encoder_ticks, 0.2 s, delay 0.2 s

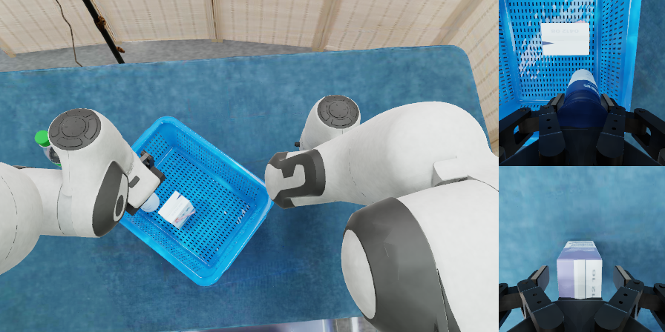R joints 9 47 -1 -120 3 167 53, 536 -179 53, 0 0 -100, -100 5 0, 77. L joints -8 26 3 -140 -1 164 79, 471 212 154, -2 2 -100, -77 63 3, 44. Camera 263 -25 974, 29 -1 -96, -3 -100 0
2148,2585,2038,683,2085,3948,2651,77,1951,2339,2081,460,2040,3915,2950,44

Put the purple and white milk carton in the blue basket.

2148,2578,2038,678,2085,3948,2648,5,1968,2358,2066,472,2024,3930,2956,4
